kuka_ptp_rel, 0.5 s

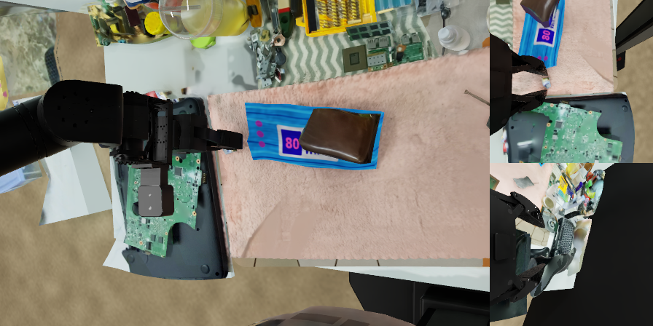R joints 3 -7 -47 -130 31 47 94, 379 -442 251, 76 32 -57, 39 -92 0, 92. L joints 73 122 21 -105 -36 -27 -30, 229 343 14, -20 -3 -98, -7 100 -1, 38. Camera 314 -186 849, -12 51 -85, -2 -86 -51

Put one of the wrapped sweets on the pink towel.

L: PTP_REL {A1 -0.41, A2 -0.16, A3 0.02, A4 -0.08, A5 0.11, A6 -0.29, A7 -0.09}
L: GRIP(39.5)
